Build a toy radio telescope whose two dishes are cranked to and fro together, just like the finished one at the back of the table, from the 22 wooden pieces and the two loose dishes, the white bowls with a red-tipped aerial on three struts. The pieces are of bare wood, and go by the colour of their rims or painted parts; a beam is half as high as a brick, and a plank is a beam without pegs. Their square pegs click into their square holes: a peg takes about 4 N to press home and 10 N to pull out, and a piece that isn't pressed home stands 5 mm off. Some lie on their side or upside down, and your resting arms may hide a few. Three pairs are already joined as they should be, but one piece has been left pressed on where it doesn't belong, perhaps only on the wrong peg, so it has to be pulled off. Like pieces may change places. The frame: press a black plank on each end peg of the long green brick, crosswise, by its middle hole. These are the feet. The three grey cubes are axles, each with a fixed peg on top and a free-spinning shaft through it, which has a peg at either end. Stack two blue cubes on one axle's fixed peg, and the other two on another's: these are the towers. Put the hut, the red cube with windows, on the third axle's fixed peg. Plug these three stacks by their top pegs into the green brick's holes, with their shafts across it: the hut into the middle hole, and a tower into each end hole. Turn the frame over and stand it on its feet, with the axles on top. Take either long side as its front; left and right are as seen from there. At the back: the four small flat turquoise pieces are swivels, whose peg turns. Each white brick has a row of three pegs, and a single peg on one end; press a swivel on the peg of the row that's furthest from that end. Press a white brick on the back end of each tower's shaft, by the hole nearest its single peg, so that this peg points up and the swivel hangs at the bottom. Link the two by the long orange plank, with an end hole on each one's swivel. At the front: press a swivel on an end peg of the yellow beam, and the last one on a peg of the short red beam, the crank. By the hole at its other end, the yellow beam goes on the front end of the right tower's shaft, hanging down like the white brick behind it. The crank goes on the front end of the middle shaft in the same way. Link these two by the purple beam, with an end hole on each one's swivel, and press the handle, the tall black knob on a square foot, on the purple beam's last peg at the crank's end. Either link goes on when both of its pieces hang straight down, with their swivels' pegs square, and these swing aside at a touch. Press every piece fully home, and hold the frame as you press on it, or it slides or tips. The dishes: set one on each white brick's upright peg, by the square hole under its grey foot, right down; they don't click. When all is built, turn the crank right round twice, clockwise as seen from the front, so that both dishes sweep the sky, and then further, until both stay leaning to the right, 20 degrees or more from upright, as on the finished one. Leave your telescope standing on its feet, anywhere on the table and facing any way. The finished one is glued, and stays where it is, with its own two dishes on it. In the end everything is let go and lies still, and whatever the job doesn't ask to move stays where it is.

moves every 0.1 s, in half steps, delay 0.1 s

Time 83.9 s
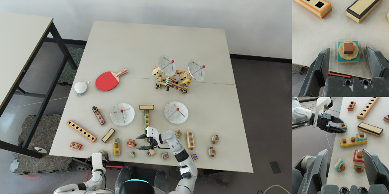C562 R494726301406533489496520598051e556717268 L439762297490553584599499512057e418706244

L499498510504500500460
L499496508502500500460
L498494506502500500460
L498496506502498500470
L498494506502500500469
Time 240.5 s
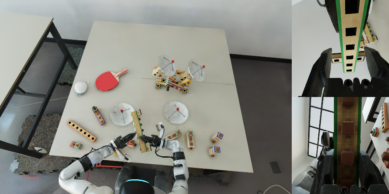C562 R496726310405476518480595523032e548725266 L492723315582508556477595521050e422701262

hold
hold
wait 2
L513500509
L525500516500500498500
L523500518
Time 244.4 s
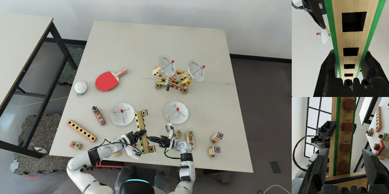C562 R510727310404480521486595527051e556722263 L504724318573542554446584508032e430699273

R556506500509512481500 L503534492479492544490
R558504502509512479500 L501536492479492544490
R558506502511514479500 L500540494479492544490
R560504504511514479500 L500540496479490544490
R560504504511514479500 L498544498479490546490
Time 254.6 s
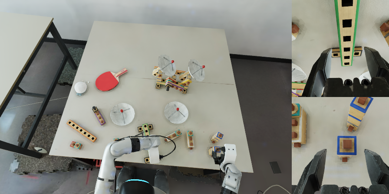C562 R602737294502570571600502495057e578703227 L511745309491596525402497478051e473685287

R505530512
R503526510
R501524510
R501520508
R500514504500500500500
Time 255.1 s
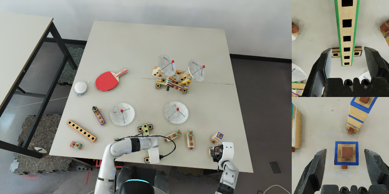C562 R603743297502571571600502495057e578706231 L511745309491596525402497478051e473685287

R500512506
R499514508
R501514510
R500512506
R500508504498500498460
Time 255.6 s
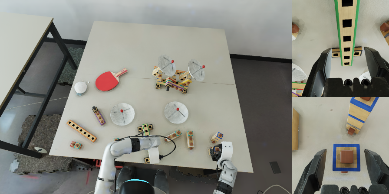C562 R604746299502570571600502494057e577707233 L511745309491596525402497478051e473685287

R498504502498500498460
R496500502500500500460
R494500502500498500469
R496500502500498500469
R496500502500498500469
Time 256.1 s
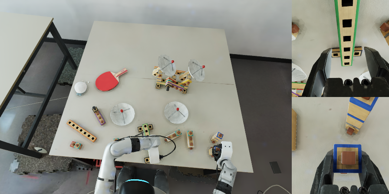C562 R604746299503571571600502494031e577707233 L511745309491596525402497478051e473685287

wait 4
R492472503502500504490 L504484504497494486500
R484442505505498508490 L507470510494488474500
R488446507505498508490 L507472508495490478500
R471450516511496517490 L512472505494492476500
R453454521518494527490 L513468507494490472500
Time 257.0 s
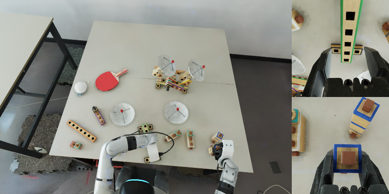C562 R602740300499570571600505496031e578705233 L511741311500597523404506473051e469684287

R455456521518494523490 L510472505494490476500
R449460523520492527490 L512470505492490474500
R440466526520490533490 L513466509492488468500
R428460531525488538490 L513458511491486462500
R426458533527488538490 L515456509489486463500
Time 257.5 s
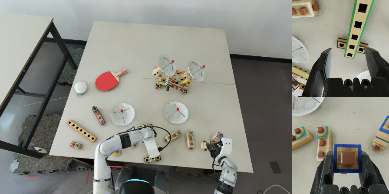C562 R590733304482558579597525504031e578707233 L513734313517597520410523463051e463682287

R424458533527488538490 L517454509489486463500
R426456533527488538490 L517454511489486461500
R426456531527488538490 L515454513491486460500
R428456529525488538490 L515452513491486460500
R426456529525488538490 L515452513491486462500
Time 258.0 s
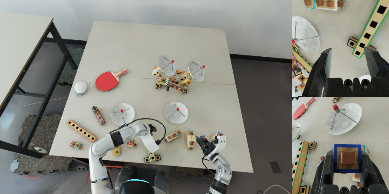C562 R575726311461535585585550519031e575713236 L515725316540590517424543451051e456683287

R426456529527488538490 L515450513491486460500
R426460529527488540490 L513450513491484460500
R428458529527488538490 L513448513491484460500
R428456529527486536490 L515448513489486461500
R424456529527486536490 L513448513491486460500
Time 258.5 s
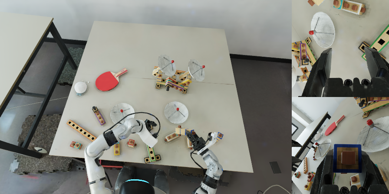C562 R559718318448505585565567536031e569722241 L517716319560578518444557440051e451684286

R424458529527486538490 L511446515491484460500
R426458527527486538490 L511446515491484460500
R430462525525486536490 L511450513491486462500
R439466522520488531490 L511454511494488466500
R447472518516490525490 L507460510494490472500
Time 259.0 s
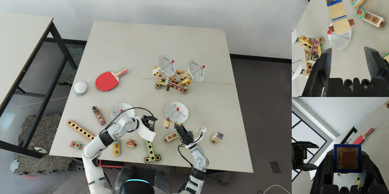C562 R544711324444475579541574553031e560728248 L519707323577561521468565431051e448686285

R467482510511494515490 L504472506497494482500
R470484508511494511490 L508484505497496488500
R470484508511494511490 L513492507499496490500
R468484508509492511490 L515494507497498492500
R472486506509494509490 L512494505497498492500
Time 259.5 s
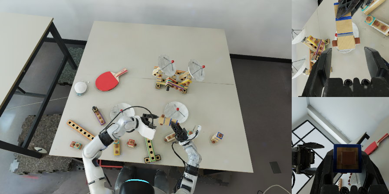C562 R538708327445462575530574560031e555730252 L521704324581553523477566429051e448687285

R474486506509494509490 L510492505499498492500
R472486504509494509490 L510492503499498492500
R474486504507494508490 L510492503499498492500
R474486504507494508490 L510492503500498494500
R478488503506494506490 L508492501
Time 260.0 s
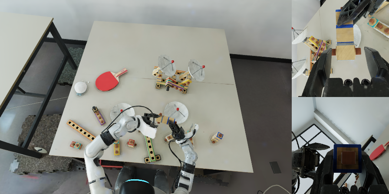C562 R535707328446456572525574563031e552731254 L523704325582551524480566428051e450688286

R482490501504494504490 L506494502e504510502
R486492499 L502492500e502510502
R486492499 L500492500
R486492499 L500492500
R486492499 L500494500
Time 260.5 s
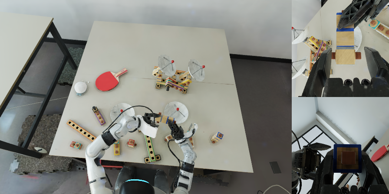C562 R535707329447454571523573564031e551731254 L523704326583550524482566427051e450689286

R490494499 L500496500
R492496499
R496496498
R498496498
hold
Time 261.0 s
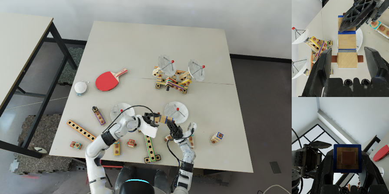C562 R533706329446454570522573565031e551731255 L523703326583550525482566427051e450689286

hold
hold
hold
L514506503
L524512506500502502500
L529514510
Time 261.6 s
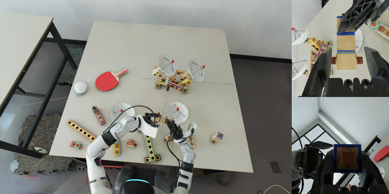C562 R533706329446453570522573565031e551731255 L525704325584550524481566427051e451689286

L521512515
L513506509
L511504509
L513504507504500502500
L515506507
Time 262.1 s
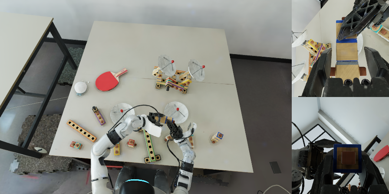C562 R533706329446453570522573565031e551731255 L529706327583550523481566427051e456691288

L514504505504500504500
L515504507
L508502505
L502502506502500502460
L500500504502500502460
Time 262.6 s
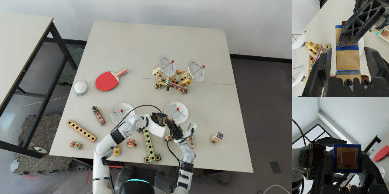C562 R533706329446453570522573565031e551731255 L532707328583551523480566428044e460691288

L500500502502500502462
L500500500502500502469
L500500500502500502469
L500500500500500500469
hold
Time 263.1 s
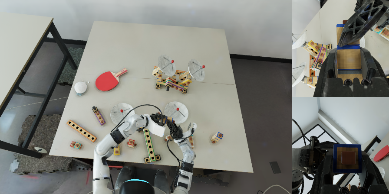C562 R533706329446453570521573565031e551731255 L532707328582551524480566428031e460690288

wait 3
R500500500500500500521
R500500500500500500521
R500500500500500500517
hold
hold
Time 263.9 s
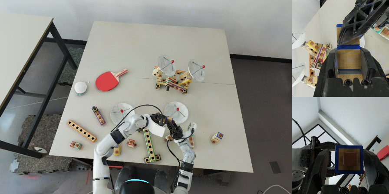C562 R533706328446453570521573565050e551731254 L532708328582552524479566428031e460690288

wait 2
R515512485500500502500 L490496503507502514490
R532522468502500504500 L482496505514504529490
R537524461 L474500508519506539490
R536516464504500504500 L472510508519506543490
R521508479 L470514508519506543490
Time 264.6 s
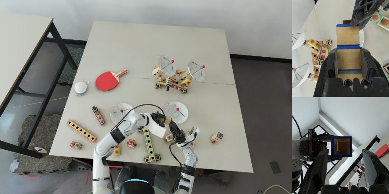C562 R537710324446452570520573566050e552732251 L530706328575561526467568434031e461686288

R511502489 L470514508519506543490
R506500498 L472518506519506543490
R504500500 L472520506519506543490
R504502500 L472522508519506543490
R504502500 L472524508521508543490
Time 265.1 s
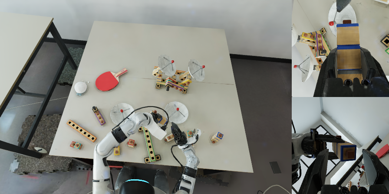C562 R539710322446451569519572567050e553732249 L524708329555577532444563446031e463680287

R504502500 L469526510521506545490
L469526510521506545490
L470528508519506545490
L469530510519506545490
L469532510521506543490
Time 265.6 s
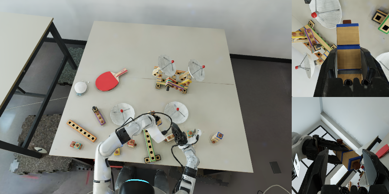C562 R539710322447451569520572566050e553732249 L519713330532585541424549458031e466677286

L469534510521506545490
L467534510523506545490
L467534512523506545490
L465536514523504543490
L467538514523504543490
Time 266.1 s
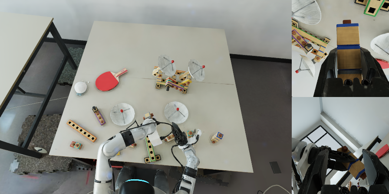C562 R539710322447451569520572566050e553732249 L513721331509585552409528469031e469677286

L465540514523504543490
L465542514523504543490
L473528512516502531490
L481526511511502521490
L483526511509500515490
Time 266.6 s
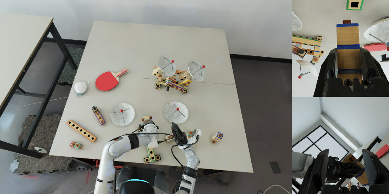C562 R539710322447451569520572566050e553732249 L508729332490577563403508476031e473680286

L485528509509500513490
L485522511509500511490
L489518511509500509490
L493514509507500510490
L493510509506500506490
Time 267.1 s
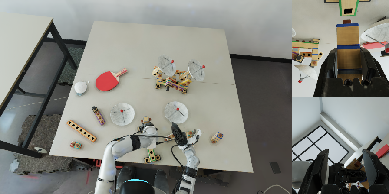C562 R539710322447451569520572566050e553732249 L507735333485574565403501477031e474683286

L491508509504498504490e498516502
L492510507
L494508506
L495502508
L496506506
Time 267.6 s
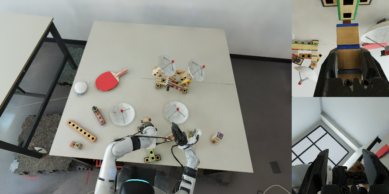C562 R539710322447451569520572566051e553732249 L506737333484574566403500477031e474685287

L496504506
L496502506
L496500506
L496500506
L496500506
L494500506
